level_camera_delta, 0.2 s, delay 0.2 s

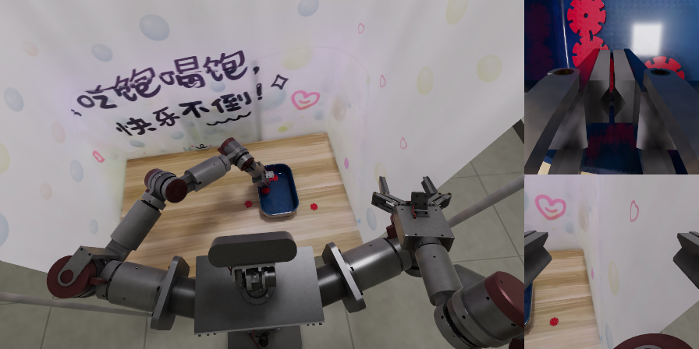R 325 602 316, 16 42 89, 98 -17 -10, 82. L 6 1145 589, 21 94 27, 12 25 -96, 2. Camera 1171, -1 88 48, 100 1 0

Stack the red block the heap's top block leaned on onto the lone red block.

R500500500 L500502501500500500500
